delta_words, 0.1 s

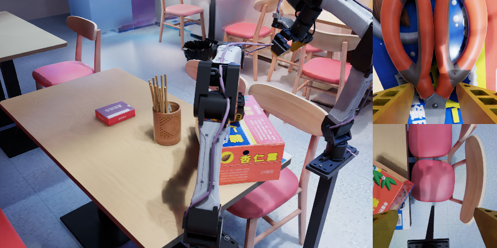R 347 435 1232, -29 90 33, 75 0 66, 94. L 125 577 1004, 1 98 19, 100 0 -4, 52. Camera 729, 0 51 86, 100 0 0

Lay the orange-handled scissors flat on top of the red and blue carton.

R right 0 L right 1 up 4 away 4 tipaway 2 close 41
